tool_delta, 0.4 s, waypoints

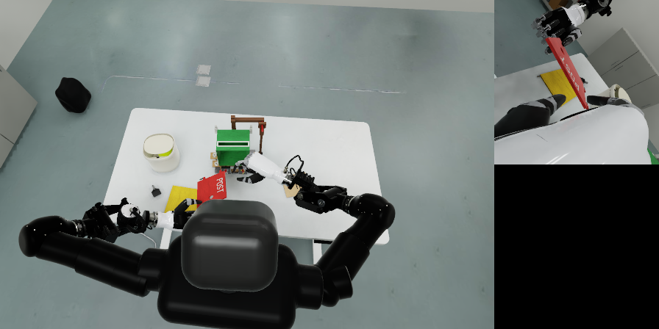R -45 920 445, -90 36 -22, -42 -66 63, 24, tips -25 134 201, -32 176 214, -39 127 163, -60 130 156, -82 134 150. L -165 963 355, 72 -19 67, 44 87 -23, 4, tips 28 121 188, 30 163 197, 37 127 148, 58 132 141, 79 136 135. Camera 1099, -1 88 47, 100 1 0

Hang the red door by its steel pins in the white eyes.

R515508505503482473498t500500500r500500500 L502489505503497497496t500500500
